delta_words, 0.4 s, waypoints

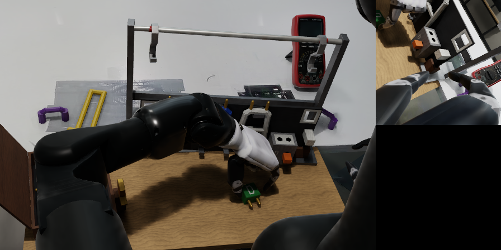R 367 603 566, -65 36 67, 31 -68 67, 25, tips -6 88 168, -6 138 177, -16 96 119, -34 97 119, -51 98 109. L 197 694 542, 4 99 -14, 94 0 33, 46, tips -14 86 171, -15 154 177, 1 103 122, 22 107 121, 38 110 118. Camera 719, 7 70 71, 99 -10 0

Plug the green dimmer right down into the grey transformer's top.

R right 0 tipaway 0 open 4t500500500i500500500 L left 2 down 10 away 2 ccw 1 open 6t500500500i500500500
